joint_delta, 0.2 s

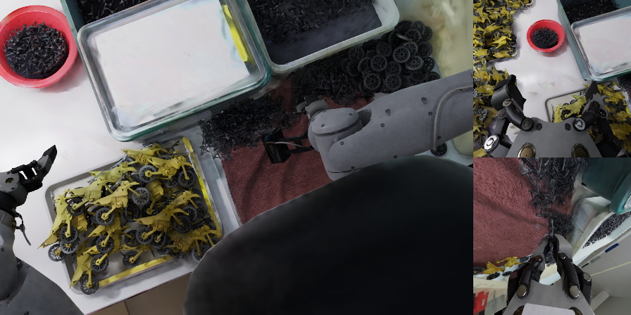R joints 5 -42 -35 -125 -55 5 72, 354 -207 83, 45 -13 -88, 89 7 45, 6. L joints 83 -85 -118 -118 60 -35 -69, 457 348 211, 80 -22 -56, -27 -96 -1, 121. Camera 194 29 944, 14 -6 -99, -37 -93 0

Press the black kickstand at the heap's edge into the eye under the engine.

R499557522501559512465494
